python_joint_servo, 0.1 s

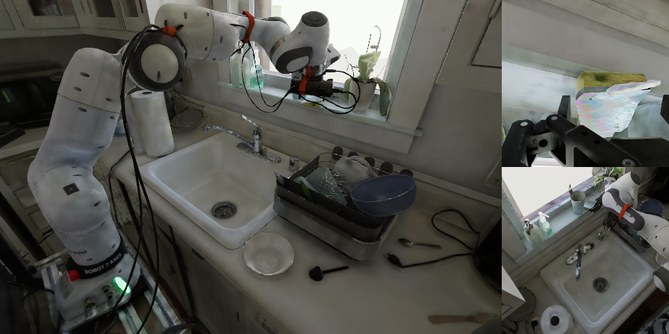R joints 3 32 -16 -73 38 129 -53, 833 -56 287, 53 27 -81, -46 89 -1, 89. Camera 2 -584 589, 57 61 -55, 72 -69 -1
arm.servo_j([0.055, 0.563, -0.282, -1.270, 0.667, 2.256, -0.925])
arm.gripper.move(0.089)

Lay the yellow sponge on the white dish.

arm.servo_j([0.042, 0.602, -0.268, -1.228, 0.695, 2.272, -0.937])
